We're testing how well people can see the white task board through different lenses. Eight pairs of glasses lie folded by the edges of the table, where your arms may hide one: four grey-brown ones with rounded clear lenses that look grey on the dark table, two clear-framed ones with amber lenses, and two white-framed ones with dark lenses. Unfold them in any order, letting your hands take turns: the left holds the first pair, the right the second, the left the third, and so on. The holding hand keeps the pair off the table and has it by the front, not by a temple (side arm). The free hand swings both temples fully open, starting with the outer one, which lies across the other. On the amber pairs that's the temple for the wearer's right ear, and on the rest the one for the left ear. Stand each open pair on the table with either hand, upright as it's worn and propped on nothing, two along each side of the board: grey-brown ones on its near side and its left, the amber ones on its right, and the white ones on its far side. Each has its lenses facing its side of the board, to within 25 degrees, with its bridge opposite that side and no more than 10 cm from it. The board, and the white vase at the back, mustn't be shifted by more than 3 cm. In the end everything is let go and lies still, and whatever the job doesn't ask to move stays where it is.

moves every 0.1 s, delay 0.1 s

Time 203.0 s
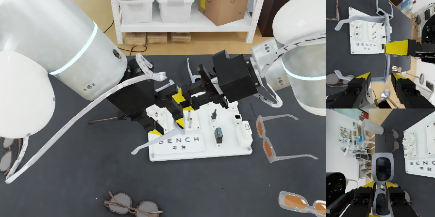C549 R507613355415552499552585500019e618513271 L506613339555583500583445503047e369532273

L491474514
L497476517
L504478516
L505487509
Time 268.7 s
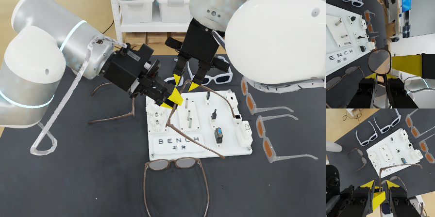C549 R512607364480598508590522462023e611513272 L510613355582549471546413484017e372544289

R499513502
R500509501500500500488
R501505501500500500488
R501501501500500500485
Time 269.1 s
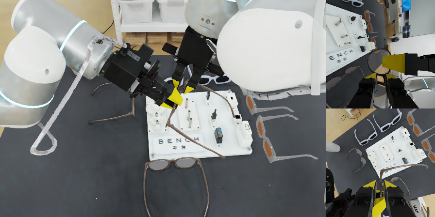C549 R511611364480598508590522461013e608513273 L510613355582549471546413484017e372544289

R501500501500500500491
hold
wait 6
L500500500500500500528
L500500500500500500528
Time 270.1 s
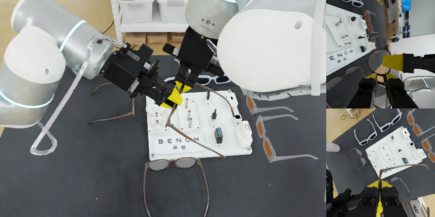C549 R512611364480598508590522461004e608513273 L510612355582549471546413484021e372544289

L500501500500500500522
L499502500500500501505
hold
hold
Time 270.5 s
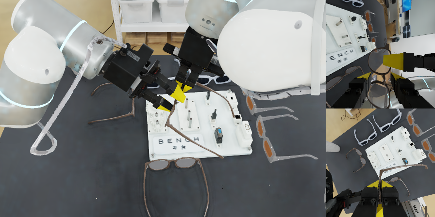C549 R512611364480598508590522461003e608513273 L510613355582549471547413484043e372544289

hold
L491493504
L481487507
R507505497499504499498 L467484512501497501500
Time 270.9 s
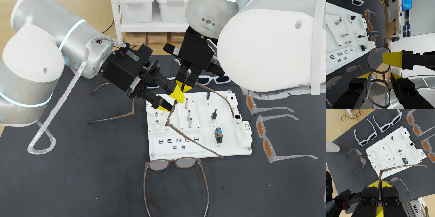C549 R512611365480598508590522461004e609513273 L508612355582549469546413483044e372543288

R514510494498509498498 L458484514502495502500
R526519490497515497498 L447489508505489506500
R534525487496520496498 L440494503507484510500
R545533483494525495498 L435496494507483512500
